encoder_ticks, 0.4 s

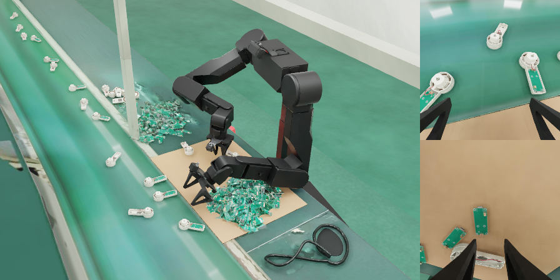R joints -57 13 106 -121 -55 -72 86, 239 -6 46, 0 -1 -100, 66 -75 1, 34. L joints 2 -5 1 108 6 0 -57, 449 226 66, 80 -2 -60, -2 -100 1, 99. Camera 823 1487 1213, -28 -78 -56, -94 34 0
1397,2196,3254,676,1426,1232,3025,34,2076,1992,2056,3274,2115,2047,1400,99

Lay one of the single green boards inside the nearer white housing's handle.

1392,2185,3266,672,1398,1223,2999,34,2076,1992,2056,3274,2115,2047,1400,99
